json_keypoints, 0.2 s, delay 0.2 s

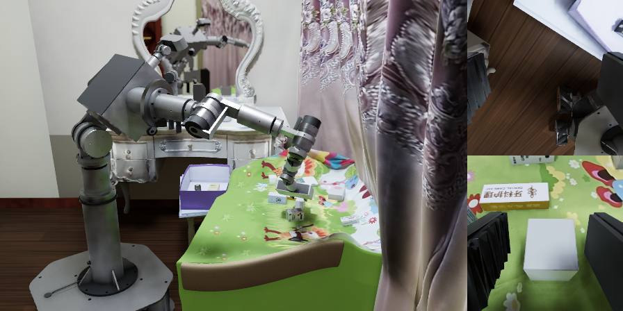R 536 -347 60, 68 41 -61, 51 -86 -1, 50. L 351 451 212, -1 0 -100, 3 -100 0, 72. Camera -655 -1512 852, 55 76 -34, 81 -58 0
{"right": {"points": [454.8, -396.0, 133.3, 518.0, -317.1, 60.0, 553.7, -376.8, 59.5]}, "left": {"points": [352.3, 450.9, 332.3, 352.0, 405.0, 212.3, 349.5, 496.9, 212.3]}}

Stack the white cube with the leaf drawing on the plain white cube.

{"right": {"points": [468.3, -383.1, 211.4, 529.5, -296.8, 142.9, 571.9, -360.9, 143.2]}, "left": {"points": [353.0, 447.8, 332.3, 352.6, 401.9, 212.2, 350.3, 493.9, 212.3]}}
